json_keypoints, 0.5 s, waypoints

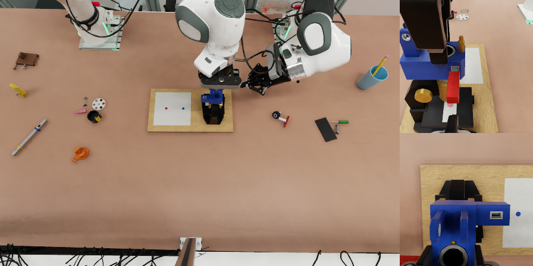R 411 85 224, 0 -1 -100, 0 -100 1, 46. L 390 189 198, -1 -79 -61, -100 1 0, 0. Camera 840 27 936, -32 0 -95, -1 100 0
{"right": {"points": [410.9, 86.2, 344.3, 410.7, 117.8, 223.9, 410.8, 51.8, 224.7]}, "left": {"points": [391.0, 284.5, 271.3, 379.9, 189.5, 198.1, 400.0, 189.3, 198.1]}}

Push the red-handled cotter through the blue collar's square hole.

{"right": {"points": [410.0, 85.7, 344.4, 410.6, 124.0, 224.1, 410.6, 45.7, 224.7]}, "left": {"points": [392.1, 283.8, 272.4, 381.3, 188.7, 199.2, 401.3, 188.6, 199.2]}}
